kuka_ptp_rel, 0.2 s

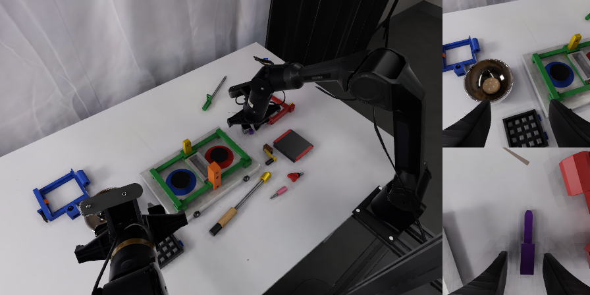R joints 8 120 -80 -6 46 34, 420 -203 25, 19 -4 -98, -26 -97 -1, 34. L joints -18 49 -35 -2 30 2, 261 224 228, 74 -19 -64, -27 -96 -2, 54. Camera 0 227 697, 49 -37 -79, -60 -80 0

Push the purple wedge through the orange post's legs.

R: PTP_REL {A1 0.05, A2 0.21, A3 -0.14, A4 -0.02, A5 -0.05, A6 0.06}
R: GRIP(34.0)
L: GRIP(53.4)
